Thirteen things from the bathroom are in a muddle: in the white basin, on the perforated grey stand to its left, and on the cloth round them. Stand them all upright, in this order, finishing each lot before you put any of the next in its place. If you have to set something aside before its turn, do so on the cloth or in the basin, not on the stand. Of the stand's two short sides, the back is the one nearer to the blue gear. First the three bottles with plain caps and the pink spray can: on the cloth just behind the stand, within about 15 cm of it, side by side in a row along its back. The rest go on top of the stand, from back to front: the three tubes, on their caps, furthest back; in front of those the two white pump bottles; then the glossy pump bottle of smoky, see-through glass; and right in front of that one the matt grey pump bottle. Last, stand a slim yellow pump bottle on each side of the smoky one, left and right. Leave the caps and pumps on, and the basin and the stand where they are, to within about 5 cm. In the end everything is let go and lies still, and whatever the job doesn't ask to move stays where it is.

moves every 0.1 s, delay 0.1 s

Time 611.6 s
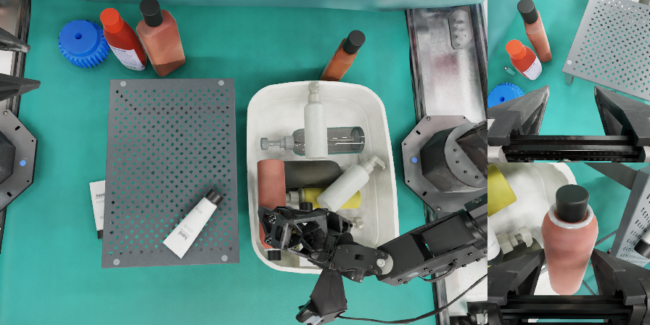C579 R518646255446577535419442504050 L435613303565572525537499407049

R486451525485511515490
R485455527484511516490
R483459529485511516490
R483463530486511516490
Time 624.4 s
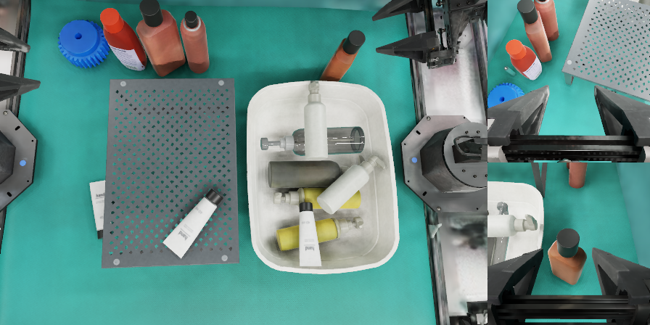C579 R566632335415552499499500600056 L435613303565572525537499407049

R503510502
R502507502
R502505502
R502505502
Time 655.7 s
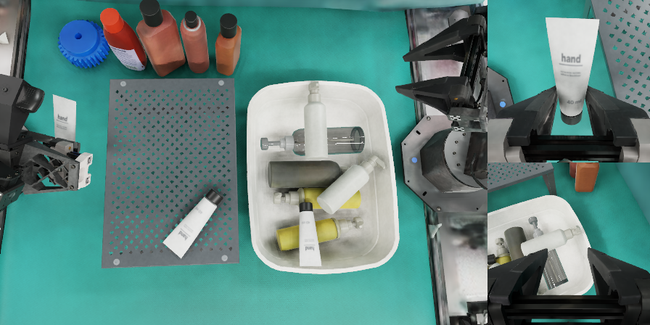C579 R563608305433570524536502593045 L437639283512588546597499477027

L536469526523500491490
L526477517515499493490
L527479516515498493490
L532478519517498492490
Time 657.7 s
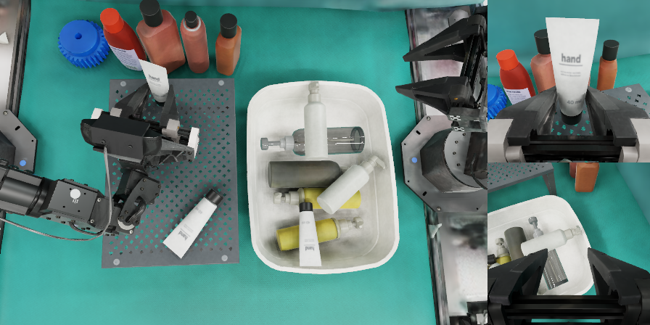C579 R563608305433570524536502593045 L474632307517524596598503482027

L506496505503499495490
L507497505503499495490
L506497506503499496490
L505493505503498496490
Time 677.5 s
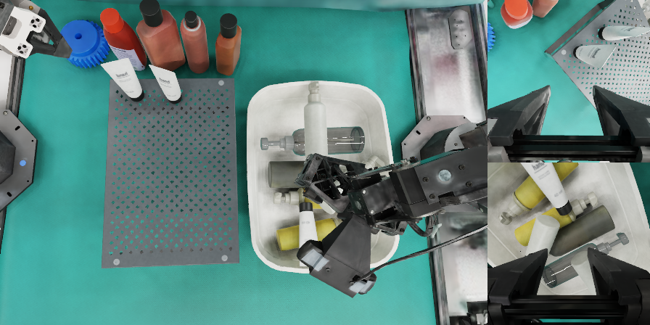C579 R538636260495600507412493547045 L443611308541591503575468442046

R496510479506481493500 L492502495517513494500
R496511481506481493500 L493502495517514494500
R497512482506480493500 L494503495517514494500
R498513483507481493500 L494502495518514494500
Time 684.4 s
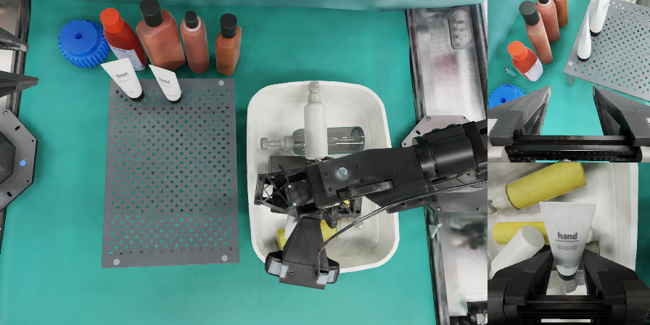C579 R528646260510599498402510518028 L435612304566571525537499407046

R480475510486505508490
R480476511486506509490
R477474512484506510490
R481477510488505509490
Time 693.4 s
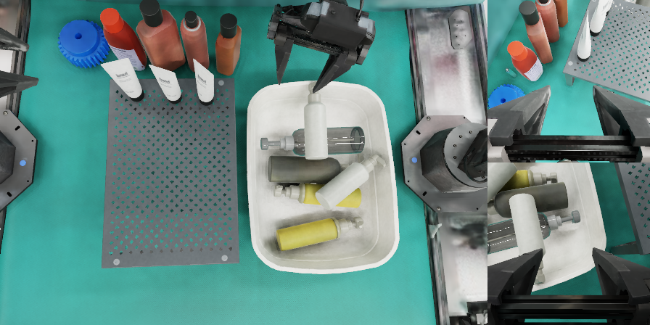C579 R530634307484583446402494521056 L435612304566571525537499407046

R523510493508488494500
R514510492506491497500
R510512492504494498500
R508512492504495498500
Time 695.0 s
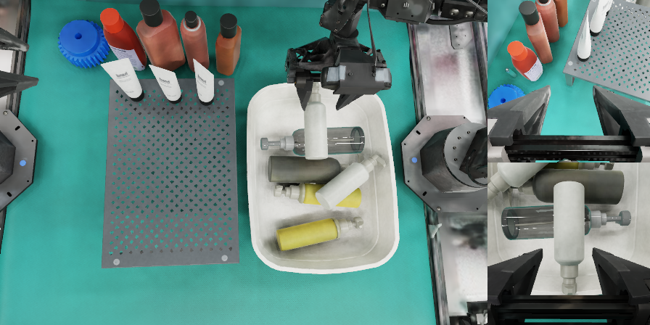C579 R541645300502590457400502501056 L435612304566571525537499407046

hold
hold
hold
hold
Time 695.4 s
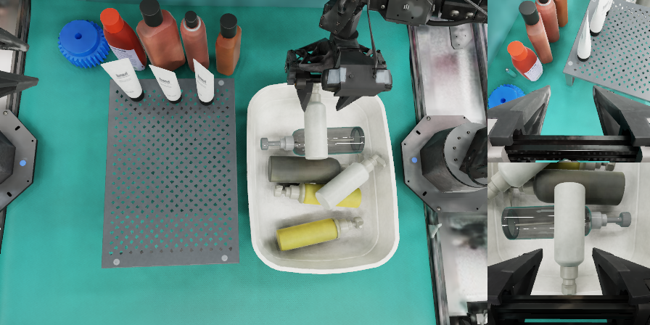C579 R541645300502590457400502500056 L435612304566571525537499407046

hold
R499508502
R499515504
R499520501
R500521497
R500520493
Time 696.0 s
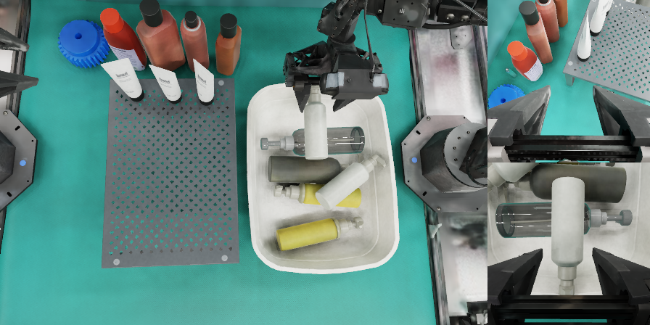C579 R541648300501591459400501499056 L435612304566571525537499407046

R501518492
R501515493
R501513495
R500513496
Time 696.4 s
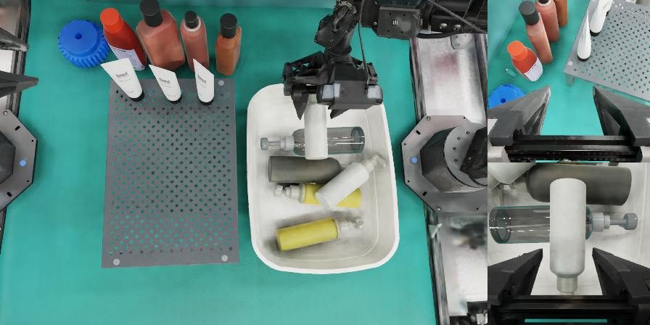C579 R541652299501591459400501500056 L435612304566571525537499407046

R501513495
R501513495
R501509496
R501509496
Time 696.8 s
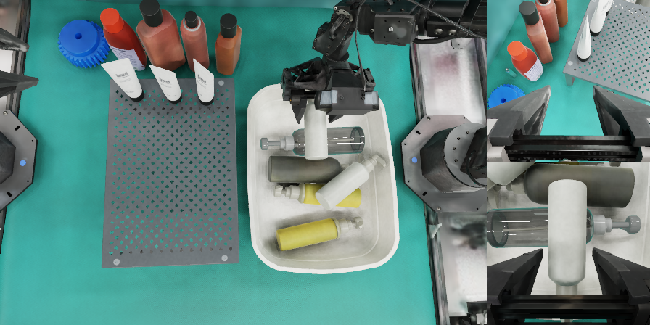C579 R541655297501591459400501500056 L435612304566571525537499407046

R501508497
R501507498498501498460
R500506498498500498460
R501506499498500498460
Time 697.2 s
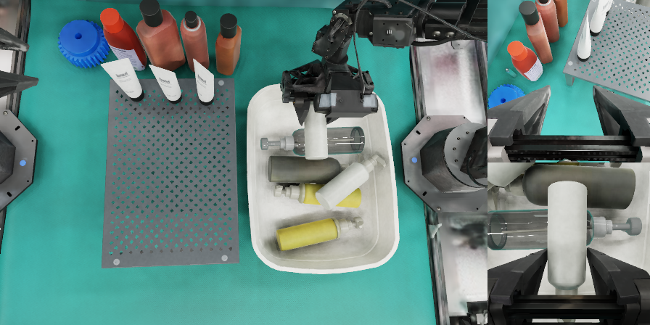C579 R540656297501591458400501500042 L435612304566571525537499407046

R501506499499500498461
R501505500499500498461
R501505499499500498461
R501504500
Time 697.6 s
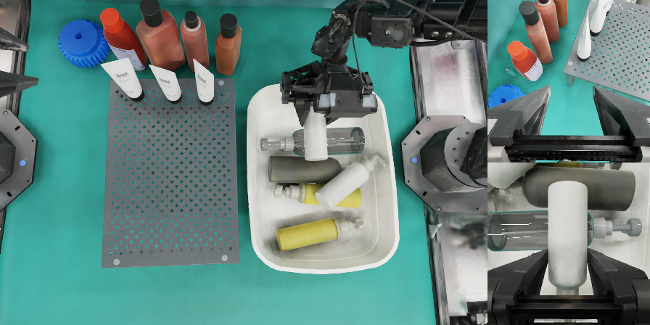C579 R540656296501590457400501500040 L435612304566571525537499407046

R501504500
R501504501
R501504501
R501504501
R501503502
R501503501
R501503501
R501503502
R501495501
R501486501
R500478501
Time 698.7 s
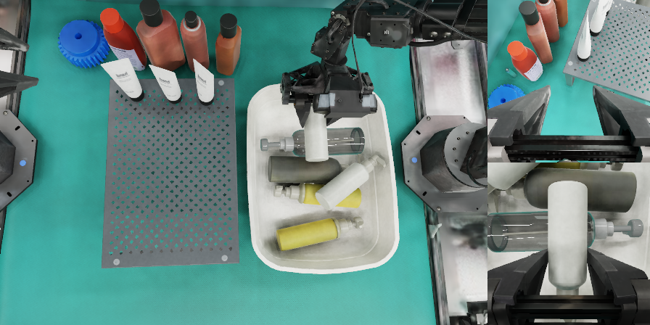C579 R541656296503590457400503499040 L435612304566571525537499407046

R496470502
R490462502503499504490
R485458503506497506490
R475453502512494508490
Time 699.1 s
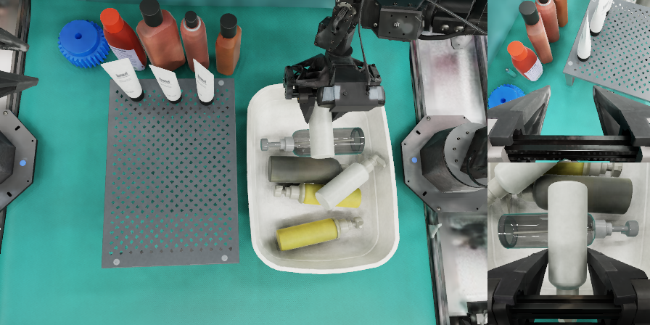C579 R541648296504591458400503498040 L435612304566571525537499407046

R467449501517492509490
R462449500519491511490
R460449499520491512490
R458450499520493513490
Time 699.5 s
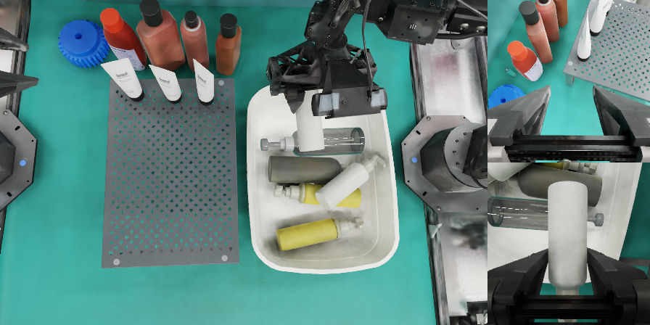C579 R531634296500597476401497487040 L435612304566571525537499407046

R456450498520494513490
R454452497520494513490
R454457497520494513490
R454461495520495513490
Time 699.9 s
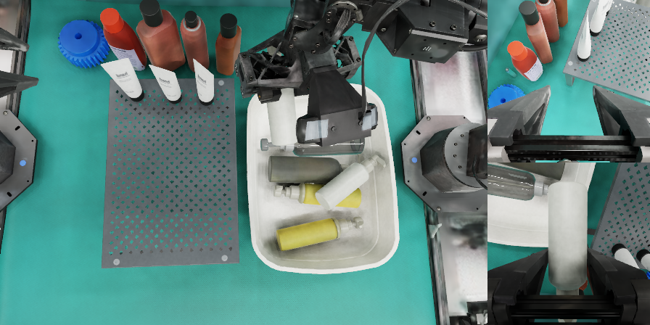C579 R517620295488599500404489476040 L435612304566571525537499407046

R453462493520495513490
R454467493519496512490
R456472493519496511490
R467478496514498509490
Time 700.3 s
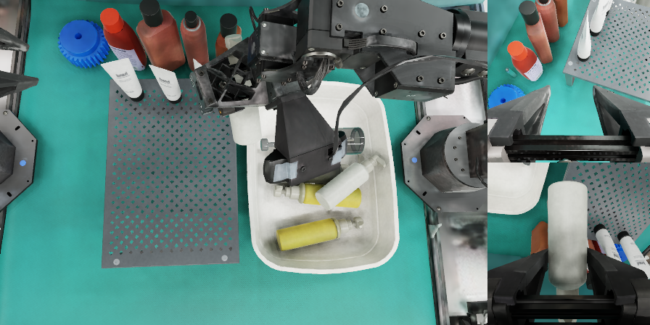C579 R502610292477595521407485466040 L435612304566571525537499407046

R466483496515498508490
R462485496518499508490
R470487496514500507490
R469490494516500507490
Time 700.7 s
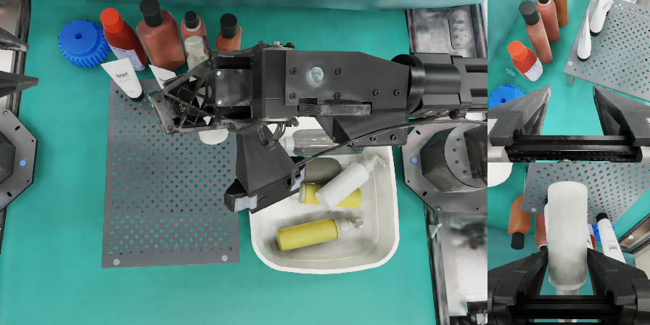C579 R490608290471588538409487460040 L435612304566571525537499407046

R465493496519501507490
R473493497514500506490
R474494496515501506490
R470495497519502507490
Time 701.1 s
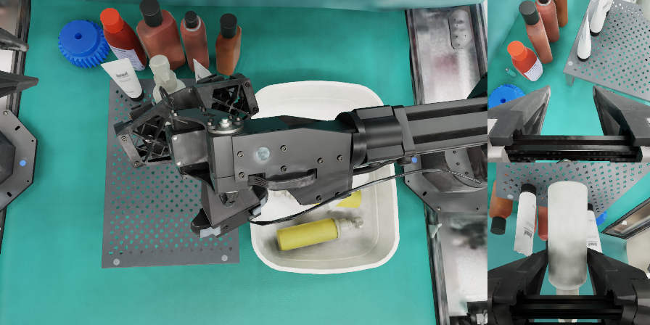C579 R481611287468579553410492457040 L435612304566571525537499407046

R466502496522503507490
R469502493521502507490
R479497497514502507490
R487497501510502506490
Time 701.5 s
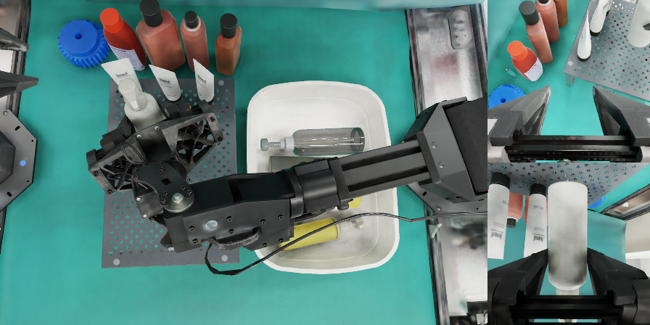C579 R470617285467563570409500458040 L435612304566571525537499407046

R491497502507502506490
R493499503506501505490
R494497501505501505490
R495497500504500505490
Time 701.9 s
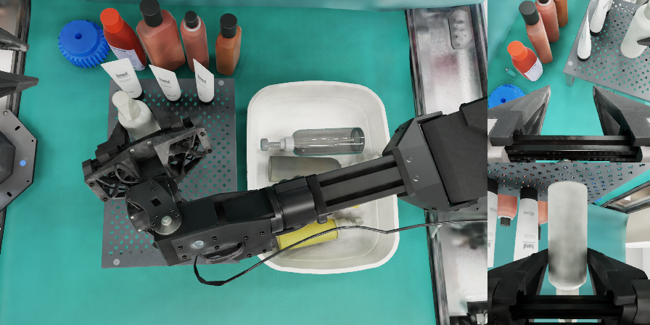C579 R467621285467557575409501459040 L435612304566571525537499407046

R496497500504500504490
R496496501503500504490
R496495501503500504490
R496496501503500503490
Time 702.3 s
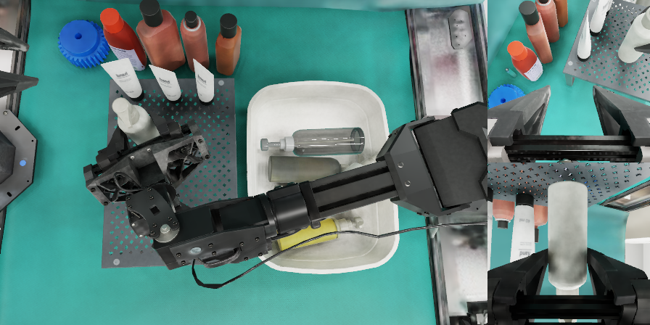C579 R466624285467554577408501460040 L435612304566571525537499407046

R497494501503500503490
R498492502503500503490
R498489502502500504490
R498488501501500504490
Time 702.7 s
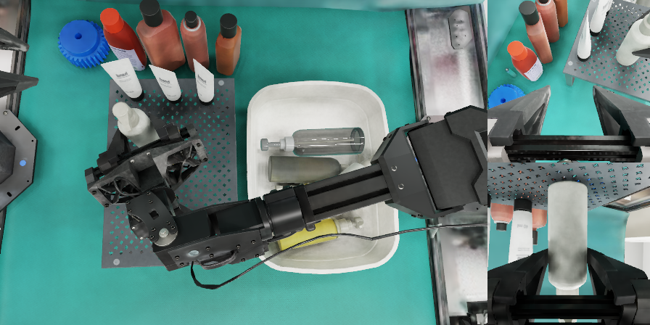C579 R466626285467553578408502460040 L435612304566571525537499407046

R499487502501500503490
R499488502501500503490
R499488502501500503490
R499488502501500503490
R499491501
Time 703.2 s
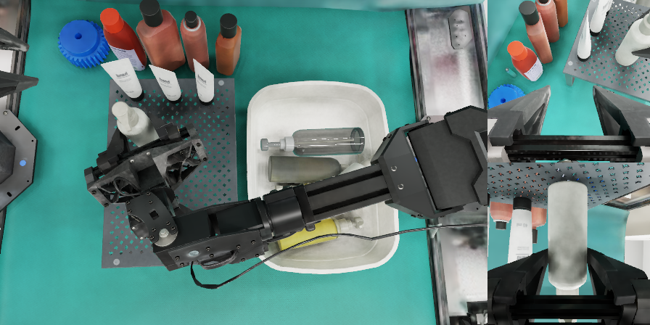C579 R466625285466552579408502460040 L435612304566571525537499407046

R500491501
R500491501
R501492501
R500493500
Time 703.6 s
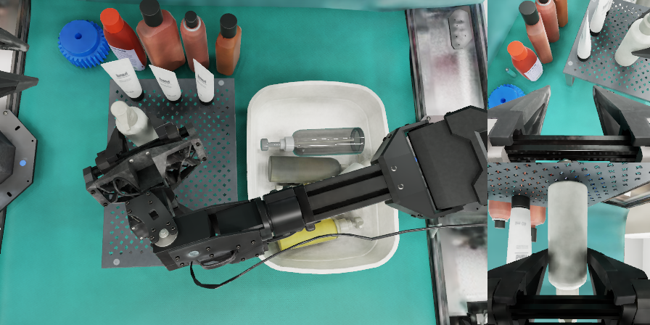C579 R465625285466551579408501460040 L435612304566571525537499407046

R501494501
R501496501
R500496500
hold
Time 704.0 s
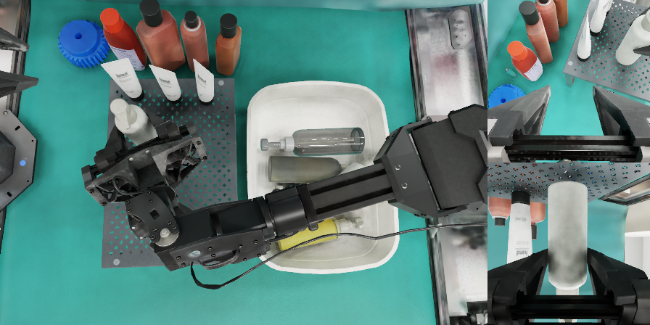C579 R465623285465551579408499460040 L435612304566571525537499407046

hold
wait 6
R500502499501500501490
R501506498502500501490
R502507496503500501490
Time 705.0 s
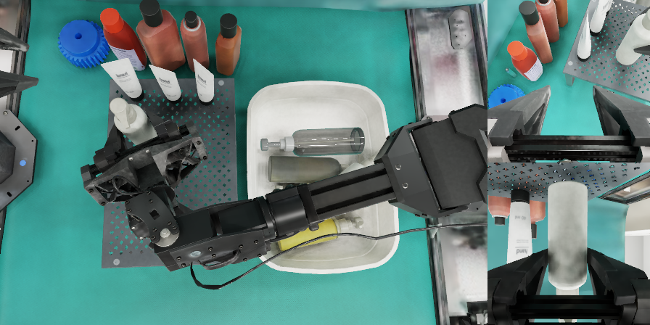C579 R465623285465550579408499460040 L435612304566571525537499407046

R502509496503500501490
R502509497
R502511499
R502510500
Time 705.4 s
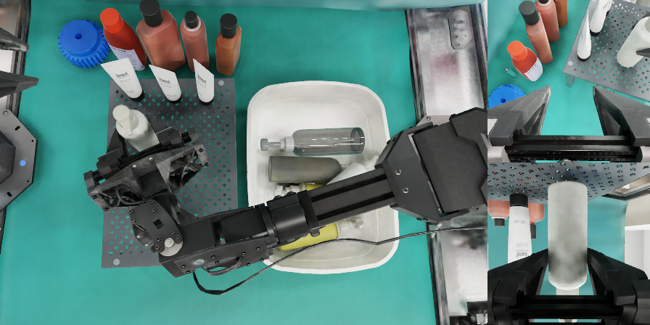C579 R465624284464548580408497460040 L435612304566571525537499407046

R501511500
R501512501
R501512500
R502510501
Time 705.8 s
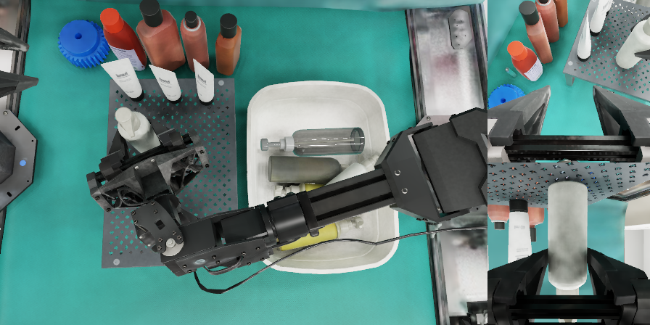C579 R465626284463547580408497460040 L435612304566571525537499407046

R501510501
R502510500
R502510501
R502510501
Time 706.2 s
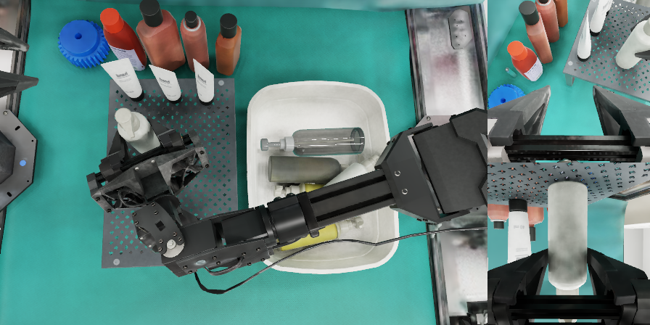C579 R465626284463547580409497460040 L435612304566571525537499407046

R500500500500500500490
R500500500
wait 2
R500500500500500500518
R500499500500500500518
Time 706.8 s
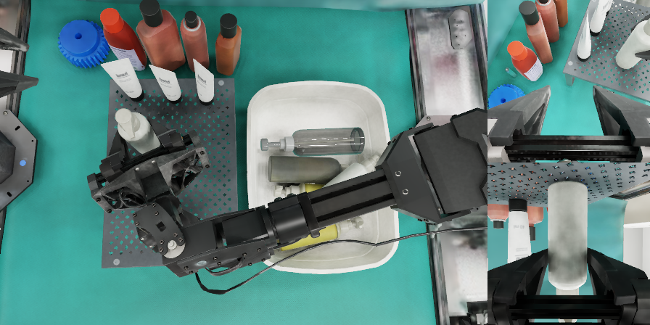C579 R465626284463546580409497460040 L435612304566571525537499407046

R499499499500500500516
R499499500
hold
hold
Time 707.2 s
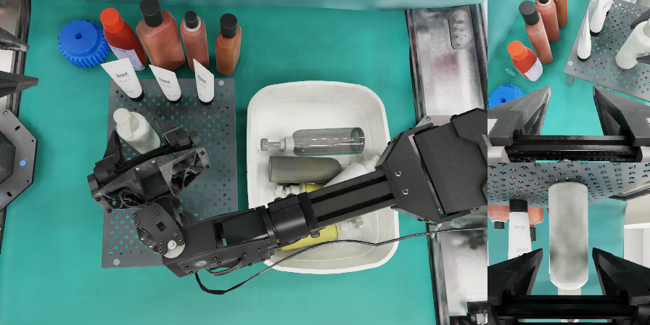C579 R465626284463547580408497460056 L435612304566571525537499407046

hold
R504495490
R509490481
R513482471
R515478465500497501500
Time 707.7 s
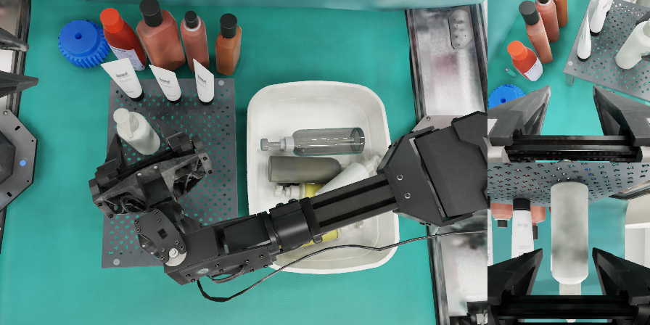C579 R467625281464546581408498461056 L435612304566571525537499407046

R513478471501493502500
R511481480502491502500
R508489489503488502500
R507495494503485502500
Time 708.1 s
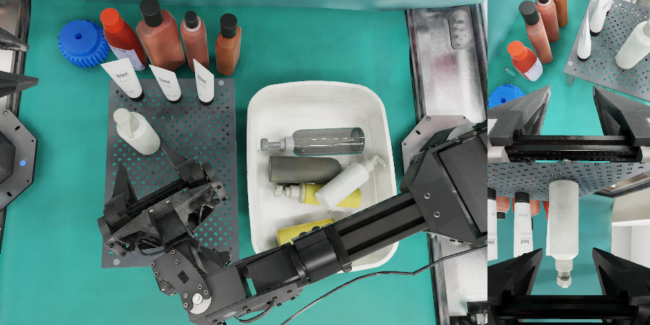C579 R471620270457545578412498453056 L435612304566571525537499407046

R508498495504483502500
R509501496503482502500
R511504496503481501500
R512506497503480501500
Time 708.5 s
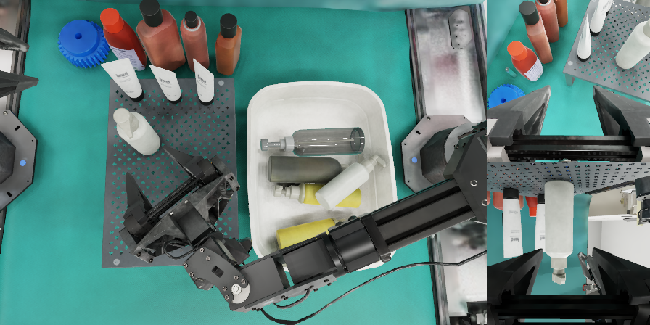C579 R473621269441541570423499436056 L435612304566571525537499407046

R514507499502479501500
R516509501501479501500
R518511504501479500500
R520512505501479499500
